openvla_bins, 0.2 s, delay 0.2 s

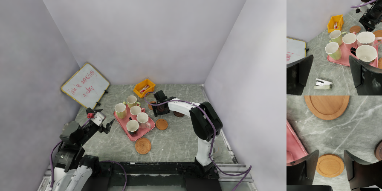R 127 143 905, -11 26 96, 96 -24 17, 62. L -199 109 639, 51 -59 62, 80 60 -9, 87. Camera 816, -1 -66 -75

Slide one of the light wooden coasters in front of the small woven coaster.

129 132 128 129 127 128 179 128 128 128 128 128 128 255
